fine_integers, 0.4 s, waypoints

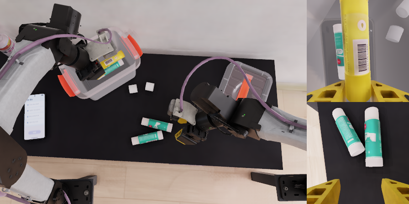R 189 15 82, -11 60 -79, 91 -25 -32, 46. L 381 267 118, 11 -32 -94, -87 -49 6, 23. Camera 109 102 771, 23 -1 -97, -2 -100 0
18935,1546,8228,-20777,-14304,-3447,4619,38055,26704,11791,25028,-14472,3874,2300

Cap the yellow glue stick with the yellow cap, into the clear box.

20004,1939,8280,-20690,-14824,-5878,4732,38038,26792,5990,25166,-13645,3540,0
